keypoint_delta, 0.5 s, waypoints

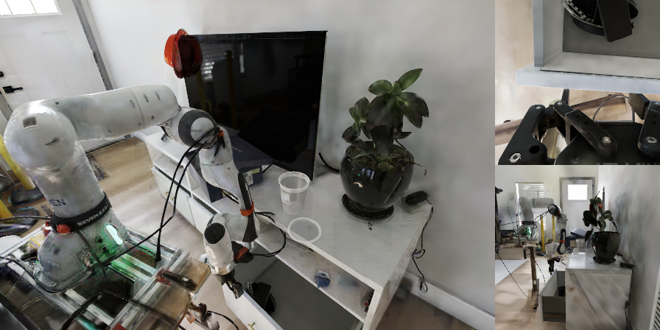R -147 917 562, 4 100 5, 73 1 -68, 79. Camera 1168, -4 52 85, 100 9 0

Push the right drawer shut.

R554505548544489541540489549
